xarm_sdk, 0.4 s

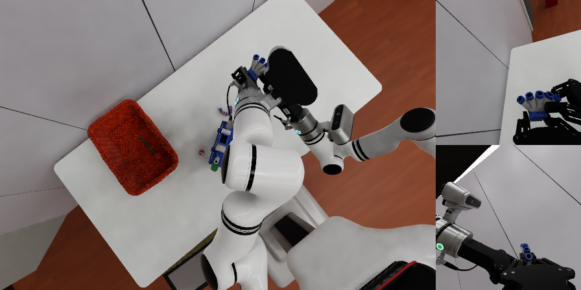R 476 -132 347, 88 17 45, 37 -84 -40, 12. L 503 -104 325, 47 -47 -75, -88 -17 -45, 31. Camera 381 80 825, 8 -6 -100, -61 -79 0
right.set_servo_cartesian([476.3, -132.4, 346.8, -41.7, -52.8, -120.7])
right.set_gripper_position(164)
left.set_servo_cartesian([502.6, -104.5, 325.3, -149.2, -29.7, -95.5])
left.set_gripper_position(430)

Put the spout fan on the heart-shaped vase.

right.set_gripper_position(0)
left.set_servo_cartesian([502.1, -104.6, 327.2, -148.8, -29.8, -95.8])
left.set_gripper_position(458)
